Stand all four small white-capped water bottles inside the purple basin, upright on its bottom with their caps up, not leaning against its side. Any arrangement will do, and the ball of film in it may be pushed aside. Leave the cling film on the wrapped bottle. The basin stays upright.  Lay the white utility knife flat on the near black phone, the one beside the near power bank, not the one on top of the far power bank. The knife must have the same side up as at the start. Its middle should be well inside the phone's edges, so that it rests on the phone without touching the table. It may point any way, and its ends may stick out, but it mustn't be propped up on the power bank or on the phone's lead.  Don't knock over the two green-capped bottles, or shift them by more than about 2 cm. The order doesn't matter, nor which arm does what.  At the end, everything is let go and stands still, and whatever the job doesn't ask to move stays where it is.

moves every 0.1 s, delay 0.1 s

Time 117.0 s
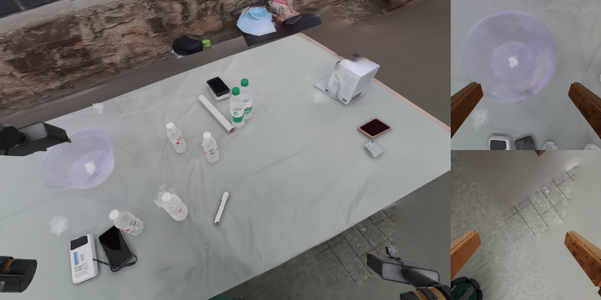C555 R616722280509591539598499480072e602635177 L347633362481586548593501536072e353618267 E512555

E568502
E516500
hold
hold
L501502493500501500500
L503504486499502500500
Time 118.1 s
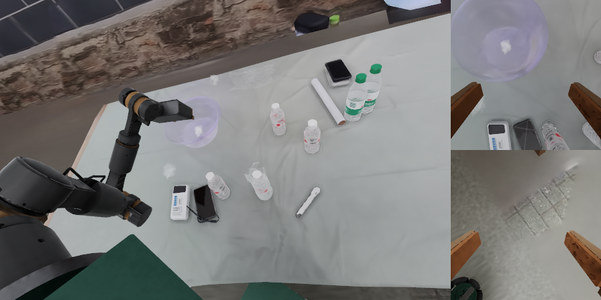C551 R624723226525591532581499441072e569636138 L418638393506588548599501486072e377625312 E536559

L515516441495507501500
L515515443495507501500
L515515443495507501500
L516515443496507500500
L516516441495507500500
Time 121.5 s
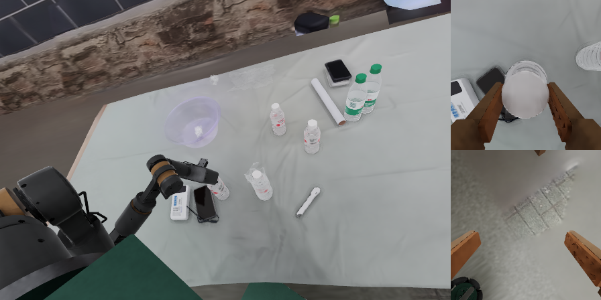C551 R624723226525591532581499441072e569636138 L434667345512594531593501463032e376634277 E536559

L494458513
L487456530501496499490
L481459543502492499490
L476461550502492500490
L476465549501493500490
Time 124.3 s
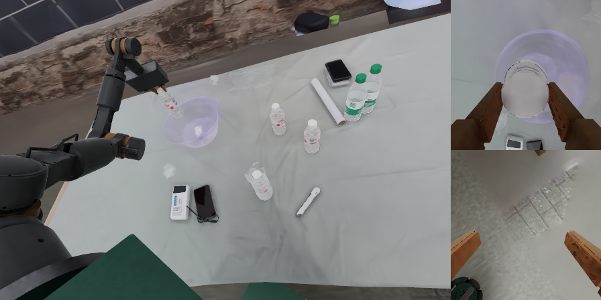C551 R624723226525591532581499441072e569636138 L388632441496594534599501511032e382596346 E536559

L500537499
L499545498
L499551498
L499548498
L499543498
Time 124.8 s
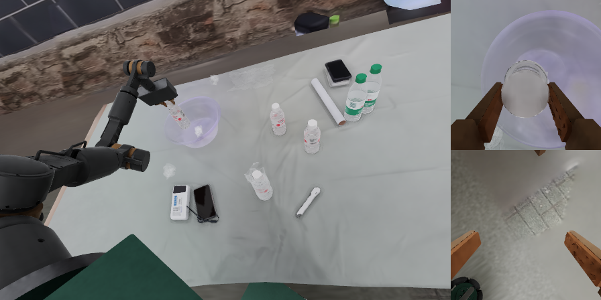C551 R624723226525591532581499441072e569636138 L387654441496594534599501511032e382603341 E536559

L500532499
L500522498
L500515499
L500512499
L500506500
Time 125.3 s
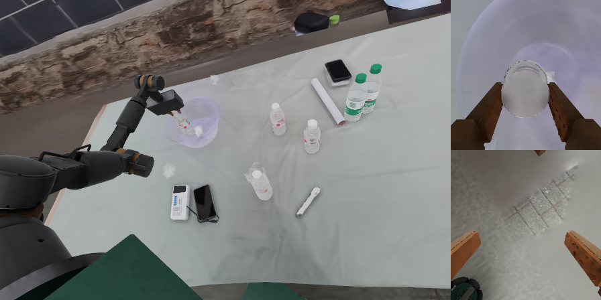C551 R624723226525591532581499441072e569636138 L387668440496594533599500511032e384606339 E536559

hold
hold
hold
L500500500500500500525
L500500500500500500525
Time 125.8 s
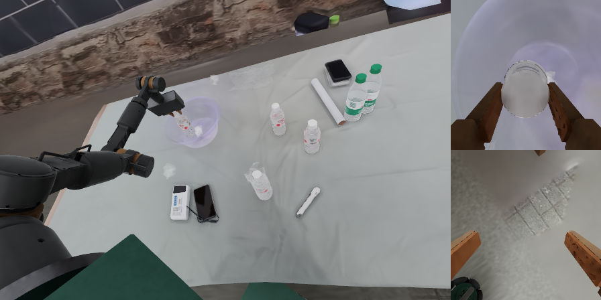C551 R624723226525591532581499441072e569636138 L387668440496594533599500511036e384606339 E536559

L500500500500500500517
L500500500500500500506
L500493499
L500486499
L501470498
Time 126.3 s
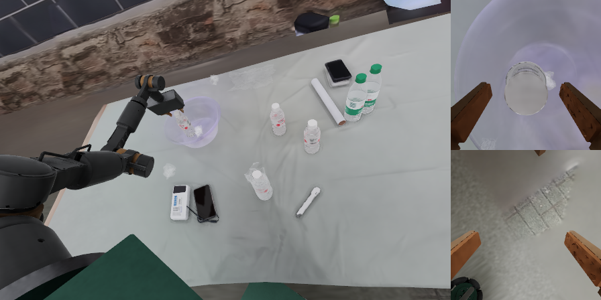C551 R624723226525591532581499441072e569636138 L388666440496594534599501510056e384606339 E536559

L503457497
L520455495502502500500
L536460492502504499500
L551479489504509499500
L559496489506513499500
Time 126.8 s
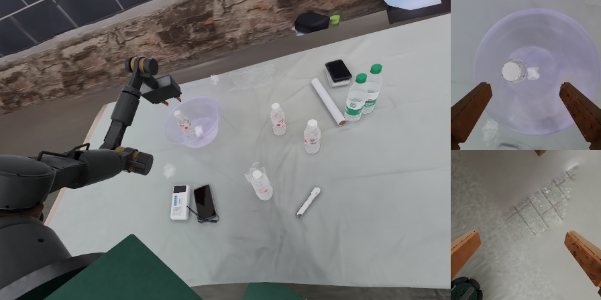C551 R624723226525591532581499441072e569636138 L398646437498593537600500506056e385606339 E536559

L563506486504513499500
L561506486504511499500
L563506486504511498505
L563507486504511499505
L562505487504511499500
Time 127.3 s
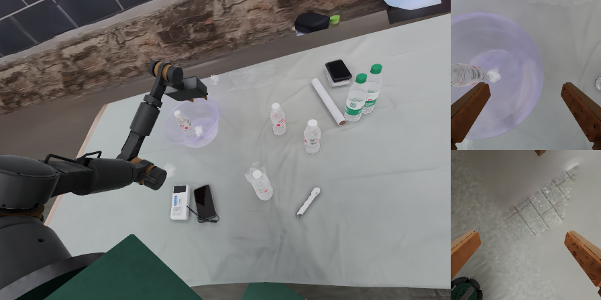C551 R624723226525591532581499441072e569636138 L431647429509589544599498483060e394614334 E536559

L563506486504511499500
L561506487504510499500
L563506486504511498500
L563505486504511499500
L563505486504511499500
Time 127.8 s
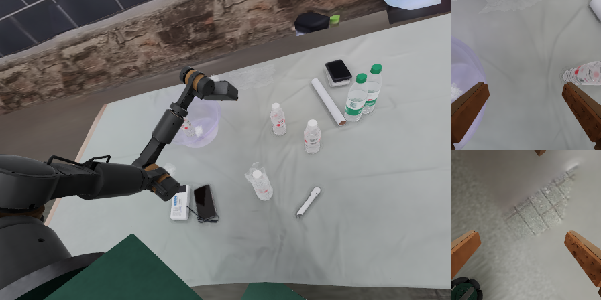C551 R624723226525591532581499441072e569636138 L463650421520585548593499463061e406619330 E536559

L563505486504511499506
L562505486504511499506
L556504488504510499500
L549503489503508499500
L533502492502505499500
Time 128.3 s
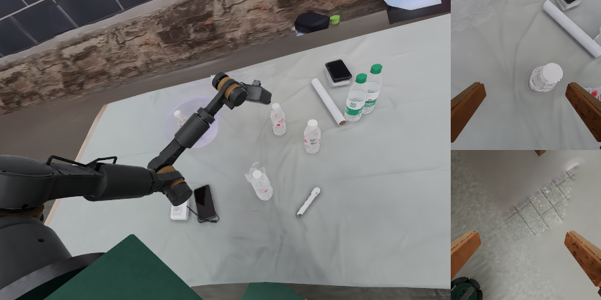C551 R624723226525591532581499441072e569636138 L495652414531581549584500446067e418620328 E536559

L522501495502504499500
L510501498
L502501499
hold
hold
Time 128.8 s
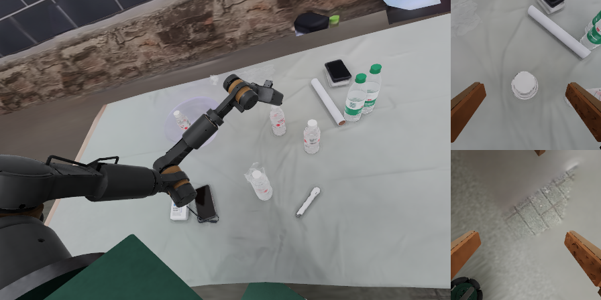C551 R624723226525591532581499441072e569636138 L503653412535580550581501442067e422620327 E536559

L501504501
L501509503
L502518505499500500494
L503525506499500501494
L503527506500500501490
L503526507500500500492
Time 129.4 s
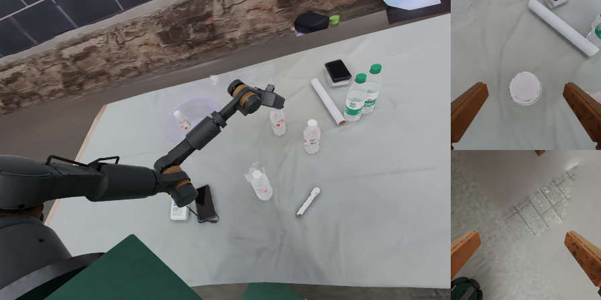C551 R624723226525591532581499441072e569636138 L504661414534580549581501442060e423620327 E536559

L502520505500499500494
L502513503
L501506501500500500466
L500502500500500500466
L500500500500500500475
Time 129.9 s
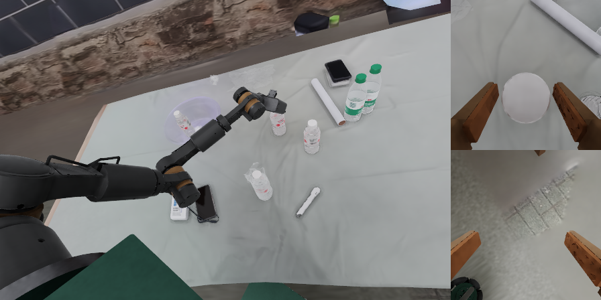C551 R624723226525591532581499441072e569636138 L505669416534580550582501442039e425619327 E536559

L500500500500500500487
L500500500500500500489
L500500500499500500489
L500500500500500500489
hold
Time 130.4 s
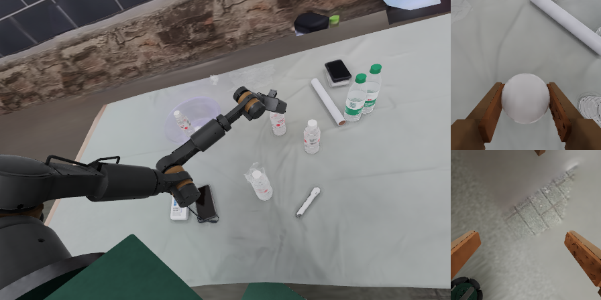C551 R624723226525591532581499441072e569636138 L505669416534580549581501442032e425619327 E536559

hold
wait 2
L500493500
L499485500
L493469503
L486457505
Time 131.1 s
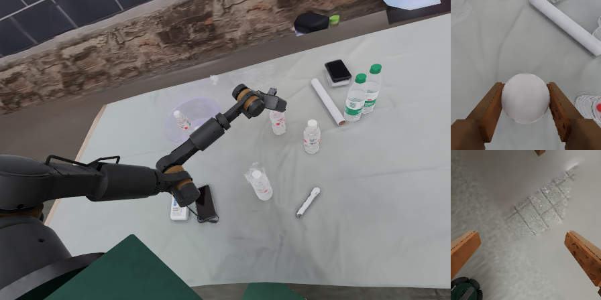C551 R624723226525591532581499441072e568636138 L505664415534580549582501442032e424619328 E536559

L469456512500495499490
L454460517500490500490
L449465519501490500490
L448466519501491500490
L446472519500491500490
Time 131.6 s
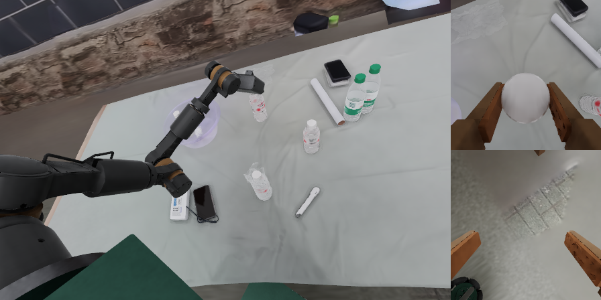C552 R619722224525591532581499441072e563635136 L479643421528581553588501452032e411615331 E536559

L443474520500491500490
L440479521501490500490
L441484521501490500490
L440489520500489500490
L437491521500488500490
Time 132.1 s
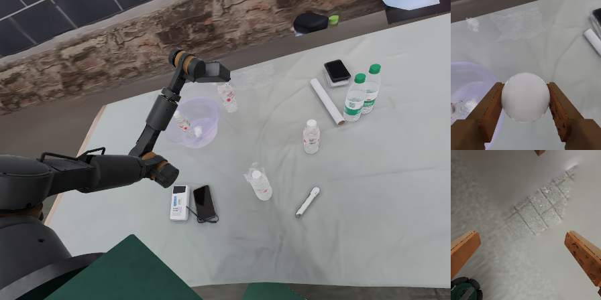C552 R619722224525591532581499441072e563635136 L449631433518580557595501469032e399611336 E536559

L437496521500488500490
L437498521500489500490
L437500521500489501490
L436500521500489501490
L444501518500490500490
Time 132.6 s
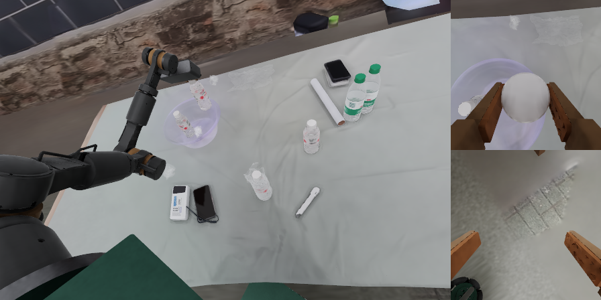C552 R619722224525591532581499441072e563635136 L417630445505581559599501490032e388607338 E536559

L450500516501491500490
L464500512500494500490
L477500507500496500490
L490499504
L497500501
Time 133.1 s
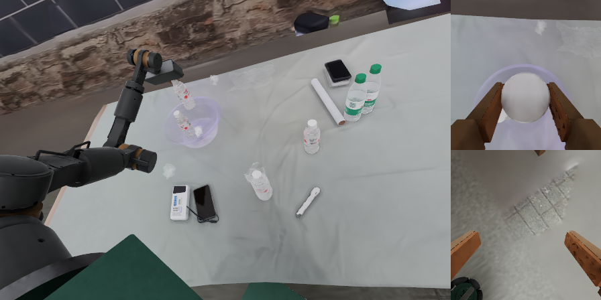C551 R624723226525591532581499441072e569636138 L402631454498580560600501502032e387604341 E536559

hold
hold
L500505500
L500512500
L500525500
L500536500
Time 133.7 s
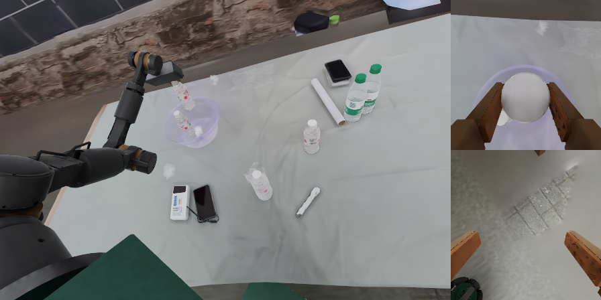C551 R624723226525591532581499441072e569636138 L402634455498580560600501502032e387605340 E536559

L499546499
L499550499
L499547498
L499544498
L500531498
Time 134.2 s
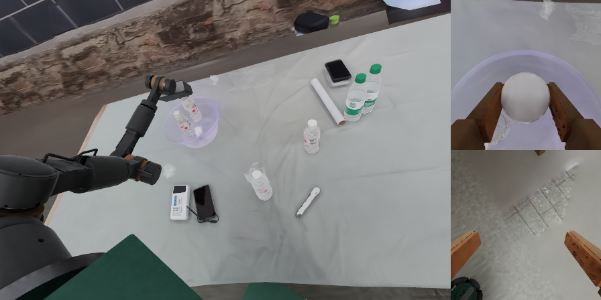C551 R624723226525591532581499441072e569636138 L401658454498580560600500503032e389611336 E536559

L500522499
L500515500
L499512499
L500506500
L500502500
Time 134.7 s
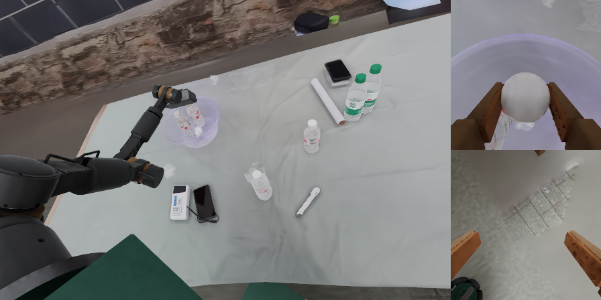C551 R624723226525591532581499441072e569636138 L401668454498580560600500503032e390613334 E536559

hold
hold
hold
L500500500500500500525
L500500500500500500525
L500500500500500500517
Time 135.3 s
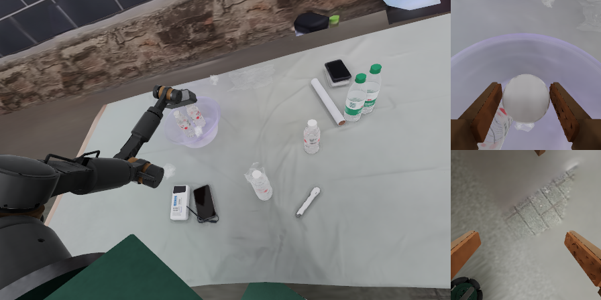C551 R624723226525591532581499441072e569636138 L401668454498580560600500502044e390613334 E536559

L500500500500500500506
L500493499
L500485498
L501469495
L502455492
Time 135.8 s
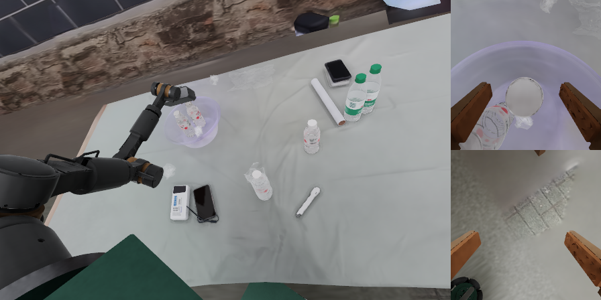C551 R624723226525591532581499441072e569636138 L402662454498580560600501502056e389613334 E536559

L513457478500504500500
L522462463499507501500
L529483452498510501500
L534499447498513501500
L535508444497513501500
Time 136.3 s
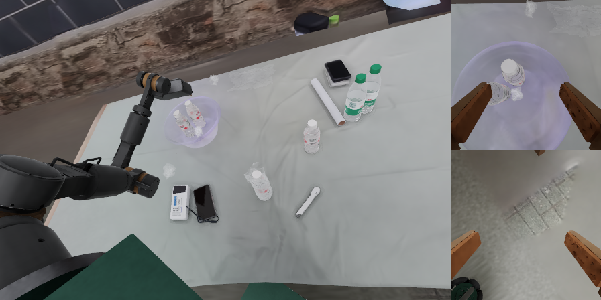C551 R624723226525591532581499441072e569636138 L411644437504580559600502491056e385617327 E536559

L534507446498511501500
L534507446498511501505
L535507446498512501505
L535506446498512501500
L535507444497511501500
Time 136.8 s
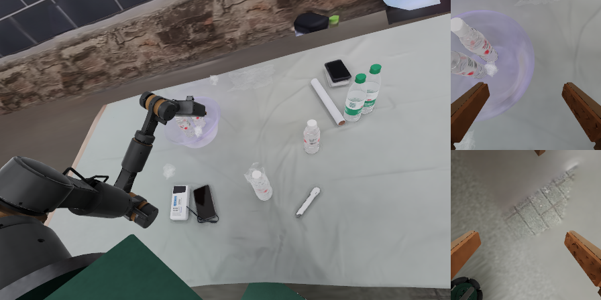C551 R624723226525591532581499441072e569636138 L429647407515583554595503469061e383627312 E536559

L535507444497511501500
L536506445498512500500
L535506446498512500500
L535506445498511501500
L536506444498512501505
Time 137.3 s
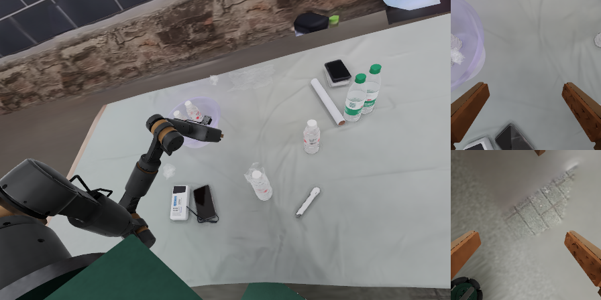C551 R624723226525591532581499441072e569636138 L447649377524585547586503449061e385633299 E536559

L536506445497512500505
L535505445497511500500
L536505444498512501500
L533505450498511501500
L528504456498509500500
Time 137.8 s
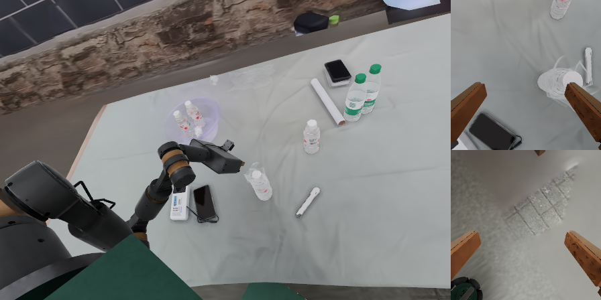C551 R624723226525591532581499441072e569636138 L465652347532587538573502432065e390637289 E536559

L520503468498507500500
L513503479498504500500
L506501490
L501500497
hold
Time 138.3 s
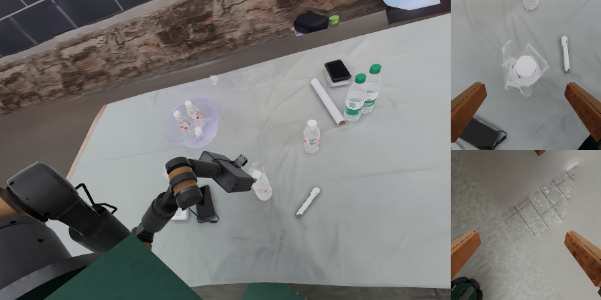C551 R624723226525591532581499441072e569636138 L473653334535588533567501426065e395639284 E536559

hold
L502505502
L503510504
L506518506500500501495
L509524509500500500495
L508526510500500500491
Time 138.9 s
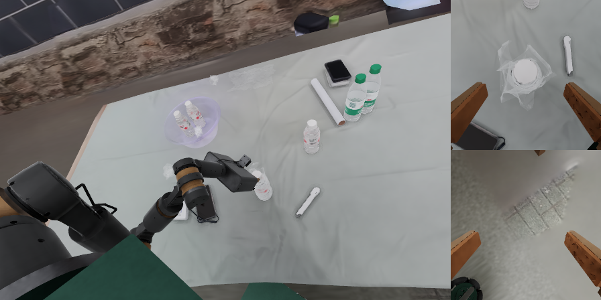C551 R624723226525591532581499441072e569636138 L475658337535588533567501426063e394639283 E536559

L507528510500500501493
L506520507500500501494
L504512505
L502506503500500500465
L500502500500500500467
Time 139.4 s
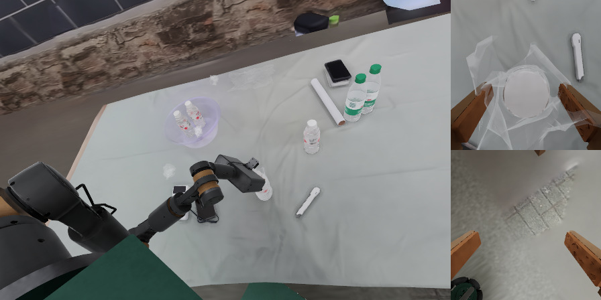C551 R624723226525591532581499441072e569636138 L479669340534588533567501426049e392639283 E536559

L500500499500500500476
L500500500500500500487
L500500500500500500489
L500500500500500500489
L500500500500500500489
hold
L500493500
L500486500
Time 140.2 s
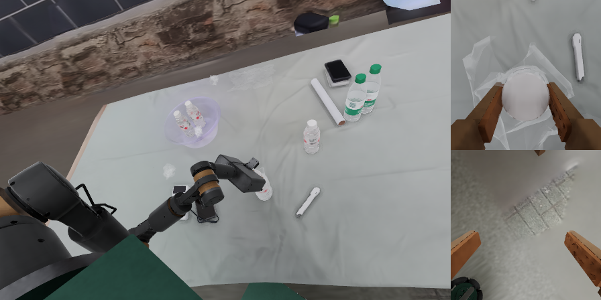C551 R624723226525591532581499441072e569636138 L478669340534588532567501426032e393639284 E536559

L496472505
L492461509
L481460523500494499490
L471463534500488499490
L466466538501488500490
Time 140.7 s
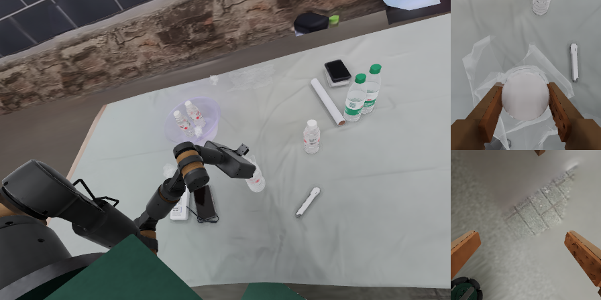C551 R624723226525591532581499441072e569636138 L472652347532589533572500430032e397638292 E536559

L465467540501489500490
L463469542501489500490
L463473541501489499490
L461477543501489499490
L459480545501489500490
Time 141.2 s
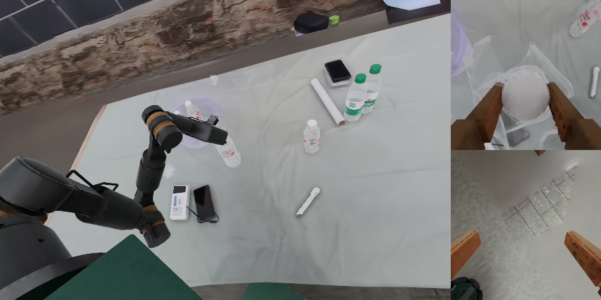C551 R624723226525591532581499441072e569636138 L453637368524588540585500447032e397632307 E536559

L457485545501487501490
L457488546501485500490
L458492544500486500490
L457494545500486500490
L458498544500487500490
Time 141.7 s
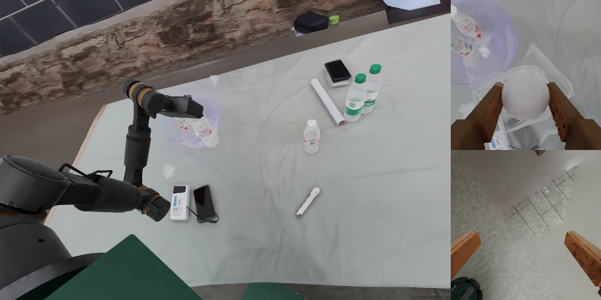C551 R624723226525591532581499441072e569636138 L431631393514588545595501470032e392626318 E536559

L457498545501487500490
L456500545500487501490
L457501543500487501490
L461499540500488500490e498485518
L466499535500490500490
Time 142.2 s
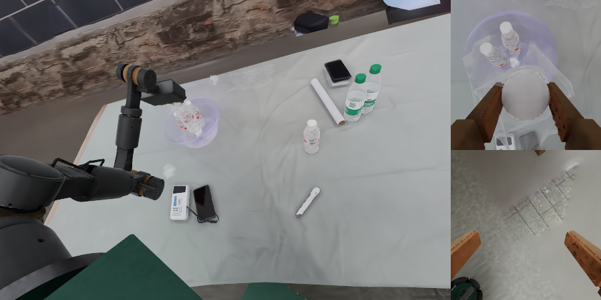C551 R624723226525591532581499441072e569636138 L410632417502588547600501493032e388618327 E536559

L478500523500493500490
L486500514500495500490
L494499507
L498499502
hold
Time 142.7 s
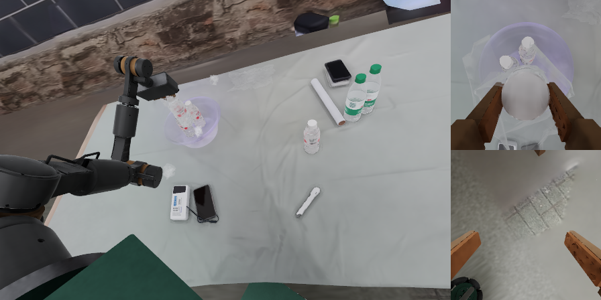C551 R624723226525591532581499441072e569636138 L401632426498588547600501503032e388614332 E536559

hold
L500506500
L500512500
L499525500
L499537500
L499546499
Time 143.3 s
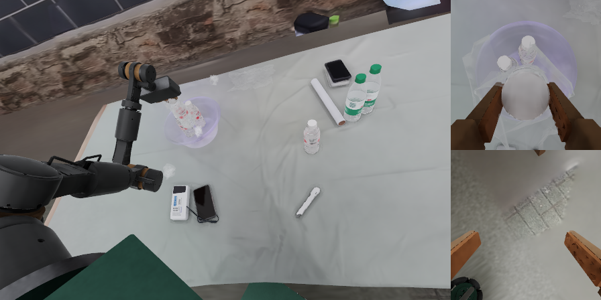C551 R624723226525591532581499441072e569636138 L401638427498588548600501503032e388616329 E536559

L498551498
L498549498
L499544498
L500532499
L500522498
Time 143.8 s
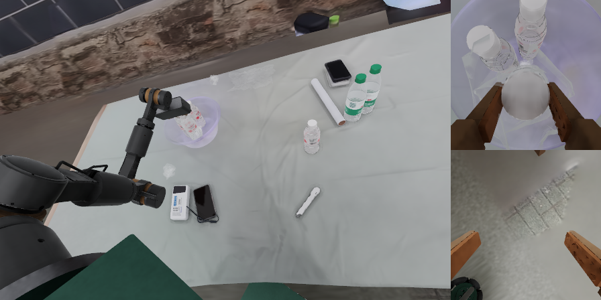C551 R624723226525591532581499441072e569636138 L400662427498588547600501503032e388623321 E536559

L499515499
L499512500
L500506500
L500502499
hold
